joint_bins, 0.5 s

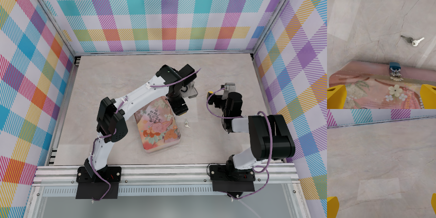R joints 3 89 22 43 0 4, 384 -293 90, 91 2 -42, -1 -100 -6, 94. L joints -51 125 120 -74 -1 16, 295 -58 154, 13 -15 -98, -91 -40 -6, 78. Camera -121 -3 913, 45 1 -89, -1 -100 -1

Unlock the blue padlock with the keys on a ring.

128 128 128 128 128 128 255 124 146 157 110 131 133 210
